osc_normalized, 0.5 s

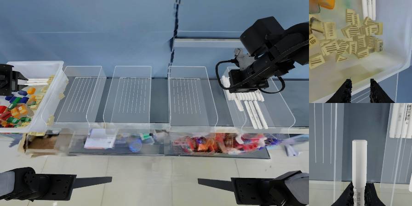R 323 -293 171, 22 -1 -98, 4 -100 2, 12. L 349 506 172, 53 13 -84, 85 -7 53, 22. Camera 46 -13 560, 49 2 -87, 2 -100 -1

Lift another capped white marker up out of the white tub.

[0.009, -0.665, -0.149, -0.314, -0.025, -0.048, 1.00, 0.358, 0.334, -0.563, 0.032, 0.045, 0.173, 0.55]
